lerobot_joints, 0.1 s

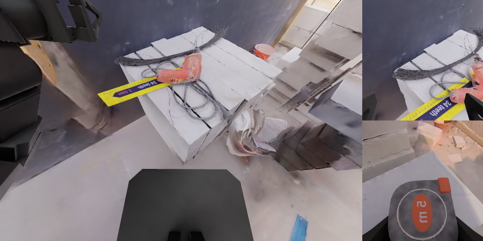R joints -61 98 103 -45 -134 -19 10, 210 -952 669, 11 -80 -59, -99 -13 -1, 61. L joints 42 -42 -24 140 23 43 -89, 518 243 861, 95 -8 -31, -9 -100 -1, 99. Torso joints 234. Base. Camera 218 23 955, 50 0 -87, 0 -100 1
{"right_j1.pos": -60.7, "right_j2.pos": 97.6, "right_j3.pos": 102.6, "right_j4.pos": -44.8, "right_j5.pos": -134.4, "right_j6.pos": -18.9, "right_j7.pos": 9.7, "right_grip.pos": 61, "left_j1.pos": 42.2, "left_j2.pos": -42.0, "left_j3.pos": -23.9, "left_j4.pos": 139.8, "left_j5.pos": 23.1, "left_j6.pos": 42.8, "left_j7.pos": -89.4, "left_grip.pos": 99, "t1.pos": 233.9, "forward.pos": 0.0, "left.pos": 0.0, "turn_left.pos": 0.0}

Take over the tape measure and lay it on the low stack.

{"right_j1.pos": -63.9, "right_j2.pos": 97.6, "right_j3.pos": 106.4, "right_j4.pos": -44.8, "right_j5.pos": -134.4, "right_j6.pos": -18.9, "right_j7.pos": 9.2, "right_grip.pos": 44, "left_j1.pos": 40.3, "left_j2.pos": -40.5, "left_j3.pos": -21.5, "left_j4.pos": 139.8, "left_j5.pos": 22.9, "left_j6.pos": 39.9, "left_j7.pos": -89.4, "left_grip.pos": 99, "t1.pos": 230.9, "forward.pos": 0.0, "left.pos": 0.0, "turn_left.pos": 0.0}
